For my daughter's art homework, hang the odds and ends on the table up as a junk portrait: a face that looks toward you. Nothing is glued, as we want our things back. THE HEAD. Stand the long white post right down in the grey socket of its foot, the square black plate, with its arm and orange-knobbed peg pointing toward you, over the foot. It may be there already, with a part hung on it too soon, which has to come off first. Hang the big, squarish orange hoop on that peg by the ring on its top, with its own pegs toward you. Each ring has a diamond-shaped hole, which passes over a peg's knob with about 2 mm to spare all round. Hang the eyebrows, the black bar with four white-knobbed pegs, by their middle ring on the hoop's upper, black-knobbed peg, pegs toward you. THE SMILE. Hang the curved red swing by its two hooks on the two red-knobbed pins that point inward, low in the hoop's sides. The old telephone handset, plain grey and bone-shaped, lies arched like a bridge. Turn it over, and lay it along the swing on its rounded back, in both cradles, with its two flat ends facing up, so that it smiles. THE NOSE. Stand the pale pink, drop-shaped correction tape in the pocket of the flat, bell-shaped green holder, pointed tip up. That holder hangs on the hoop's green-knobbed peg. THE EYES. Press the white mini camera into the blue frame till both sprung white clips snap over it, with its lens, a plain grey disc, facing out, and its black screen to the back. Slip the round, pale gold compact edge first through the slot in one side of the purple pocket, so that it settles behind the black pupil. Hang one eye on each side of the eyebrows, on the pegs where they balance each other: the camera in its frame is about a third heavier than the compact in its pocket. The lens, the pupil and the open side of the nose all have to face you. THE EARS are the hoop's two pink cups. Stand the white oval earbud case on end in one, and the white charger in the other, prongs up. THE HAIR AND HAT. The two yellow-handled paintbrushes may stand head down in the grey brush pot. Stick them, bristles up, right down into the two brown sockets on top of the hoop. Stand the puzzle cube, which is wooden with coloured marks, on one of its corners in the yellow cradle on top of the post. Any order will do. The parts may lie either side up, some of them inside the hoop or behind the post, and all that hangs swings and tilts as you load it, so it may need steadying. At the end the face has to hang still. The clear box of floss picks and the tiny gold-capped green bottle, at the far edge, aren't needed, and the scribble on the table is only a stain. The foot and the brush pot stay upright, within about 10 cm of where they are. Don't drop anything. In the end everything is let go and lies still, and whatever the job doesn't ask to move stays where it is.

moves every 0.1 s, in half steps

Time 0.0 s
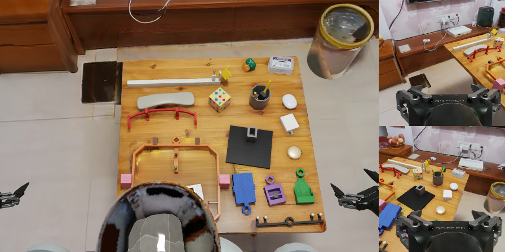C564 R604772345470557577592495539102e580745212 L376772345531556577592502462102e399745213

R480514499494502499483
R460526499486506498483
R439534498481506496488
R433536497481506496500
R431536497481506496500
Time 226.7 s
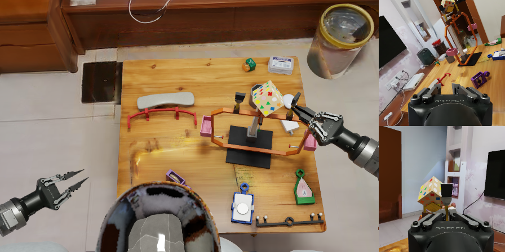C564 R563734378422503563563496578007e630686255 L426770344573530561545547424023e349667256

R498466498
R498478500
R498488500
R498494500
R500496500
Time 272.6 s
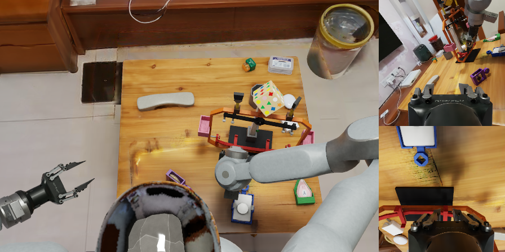C564 R533813377508585552401500516024e599697332 L428774350573535559542546421058e348670259

R510460483499504508500 L526524563493504509513
R514460484499506508500e543486462 L528524563493504509500
R507474489499504506500e529496474 L515514540497502506500
R519476493497506510500 L515512540497502506500
R531474490496510517500 L521526554491504509500
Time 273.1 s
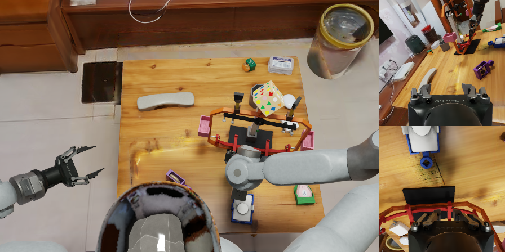C564 R536806373503587550402492520024e608694324 L434780362571545554536543417066e347680265

R543466492496516519500 L529522567491504509500
R529474494496510515500 L516514548495502507500
R528474496498510514500 L516516546497502506500
R533470492496512519500 L519526556493502509500
R541466491494514519500 L527524565491504509500
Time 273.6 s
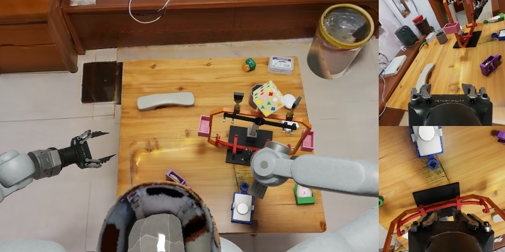C564 R545800370495589545407479531024e621689306 L440786375569554548530539413066e347692276

R530472498498510512500 L514514547495502507500
R528472498500510514500e529498432 L514516549497502506500
R533470490496512519500e533498413 L519526556491502509500
R545470488494516519500 L527524567491502511500
R529476494498510514500 L515514551495502507500e519544536
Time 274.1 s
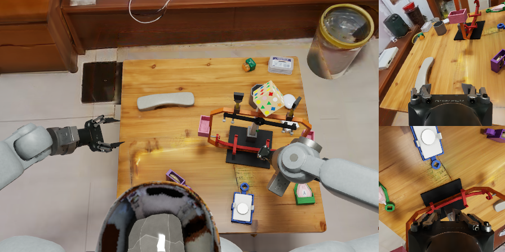C564 R552794367487590542414468540024e628687289 L445792387565562543525535410066e351701288

R530472498498510514500 L514516549495502507500e521546536
R535468491494514519500 L515528556493500509500
R548462494497516521500 L527528565493502509500
R534476500500510512500 L512516543495502507500
R536474499498512512500 L510516543495502507500
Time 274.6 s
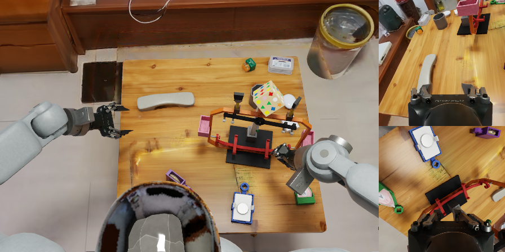C564 R560787364477589540424458550024e631686270 L450798400562569537520531407066e359712301

R541464491495516521500 L515528553491502511500
R552464497497518521500 L523524555493502509500
R554462495497518521500 L515524556493502509500
R557456491495520525500 L514530559491502511500
R550466497496516519500 L514520547493500507500e544524545
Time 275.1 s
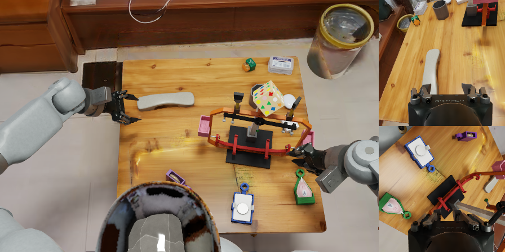C564 R570778360464585539442447562024e630687252 L456804412557577530514526405066e370717316

R552466497496516519500 L509520541493500507500e543522539
R555458489495518525500 L510524547493500507500
R554468495496516517500e491492459 L513514539497500504500
R552468495496516517500e492486469 L504516534495500507500
R553462485493518525500 L507522535493502507500
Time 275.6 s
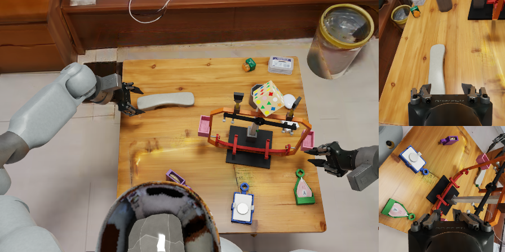C564 R580769357453579539461441571024e628686242 L460808421553581524512521403066e381720326

R555472489494516517500 L512512531
R553472491496516517500 L501514526497500504500
R553460485493518525500 L501516524495500507500
R555472489494516517500 L511508521
R552472493496516517500 L504506516499500504500
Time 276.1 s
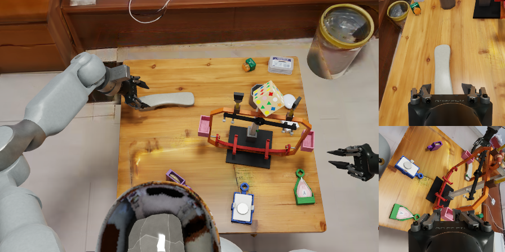C564 R591761353444572542482441578024e626686235 L462811427550584521510519402066e390720333

R545468488495516521500 L498510512
R553472489494516517500 L506506513
R533484494497508508500 L501504508
R528486496499508508500 L501502504
R524484495499508510500
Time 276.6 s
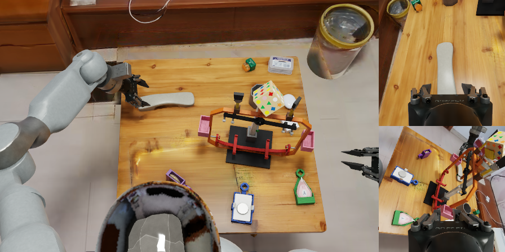C564 R598755351439566544497442581024e625686233 L462812429549584521511519402066e393720334

R529486492497508508500 L502502502498502502500
R524486495497506506500
R520490497499506506500
R516492498501506506500
R516494496499506504500 L502500500
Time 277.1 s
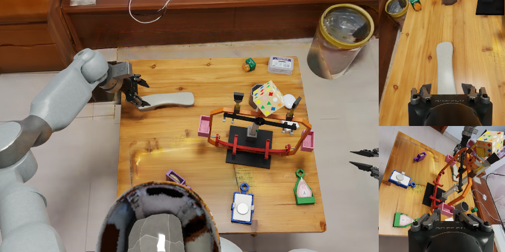C564 R602753350437563546504444583024e624685232 L462812430549585520510518402066e394720335

R514492496e497518492
R514492498501504504500e497520492 L502500502
R514488502501504506500
R512494498
R506496501
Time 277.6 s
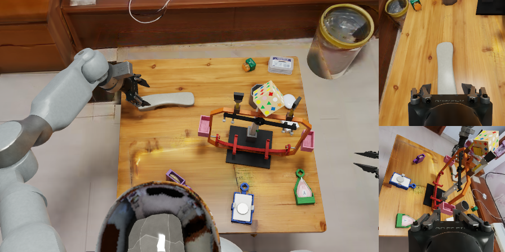C564 R604752349436562546507445583024e624687231 L462813430549585520510518402066e394720335

R503496504
R503496504
R502496502
R502496502
R502496502
R502496502
R502496502
R502498502
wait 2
L508516503500498500500
L515532508500496500500
L519540506
L513538504498496500500
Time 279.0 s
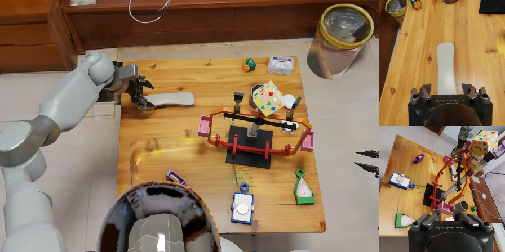C564 R604752349436562546507445583024e624687231 L466818431549585521511518402066e399722337

L507530507
L503520504
L502516502
L504516501
L506516501
